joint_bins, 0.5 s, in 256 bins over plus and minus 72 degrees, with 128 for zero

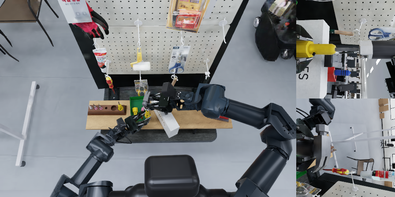R joints -88 -46 85 -117 -89 30 6, 433 63 441, 22 87 -45, 97 -25 -2, 30. L joints 2 42 -27 -110 34 -2 -26, 432 70 268, 51 -86 -2, -86 -51 0, 30. Camera 15 48 1322, 44 1 -90, -1 -100 -2

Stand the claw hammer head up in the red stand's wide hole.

128 128 128 128 128 128 128 0 128 130 129 123 130 132 130 0
